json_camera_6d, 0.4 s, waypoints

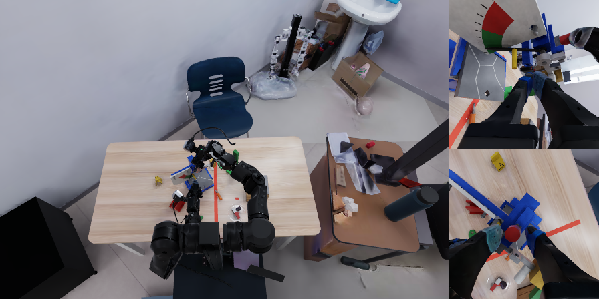R -142 50 1231, -48 26 84, 37 -81 46, 28. L -142 155 1234, -1 -76 64, 39 -60 -70, 0. Camera 1368, 0 -50 -87
{"right": {"position": [-0.142, 0.050, 1.231], "rotation": [-0.799, -0.525, -0.292, 0.366, -0.811, 0.457], "gripper": 0.028}, "left": {"position": [-0.142, 0.155, 1.234], "rotation": [-0.921, -0.245, -0.304, 0.390, -0.596, -0.702], "gripper": 0.000}}

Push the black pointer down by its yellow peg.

{"right": {"position": [-0.142, 0.049, 1.229], "rotation": [-0.797, -0.526, -0.296, 0.361, -0.809, 0.465], "gripper": 0.028}, "left": {"position": [-0.162, 0.138, 1.255], "rotation": [-0.922, -0.257, -0.290, 0.387, -0.622, -0.681], "gripper": 0.000}}
